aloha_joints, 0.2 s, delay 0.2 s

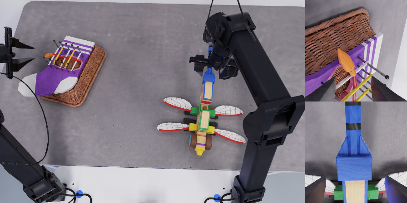R joints 14 117 115 -86 1 22, 384 -207 141, 0 -1 -100, -14 -99 1, 61. L joints 30 122 107 -59 47 -41, 459 434 139, 52 -54 -66, 70 -18 70, 36. Camera -12 -14 824, 39 1 -92, 3 -100 0
[0.520, 2.128, 1.860, -1.037, 0.826, -0.712, 0.41, 0.238, 2.037, 2.000, -1.497, 0.009, 0.388, 0.70]

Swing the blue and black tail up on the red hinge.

[0.520, 2.128, 1.860, -1.037, 0.826, -0.712, 0.41, 0.238, 2.037, 1.909, -1.415, 0.007, 0.380, 0.70]
